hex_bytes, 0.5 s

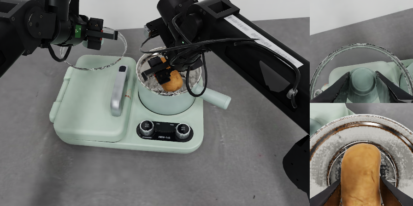R 33 477 438, -22 91 36, 86 0 51, 44. L -144 389 479, 18 67 72, 97 0 -24, 30. Camera 607, 0 81 59, 100 0 0

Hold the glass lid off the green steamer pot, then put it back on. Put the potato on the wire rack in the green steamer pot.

7E57F58338097D97F84C47FF8017FE80F7FB808FFF
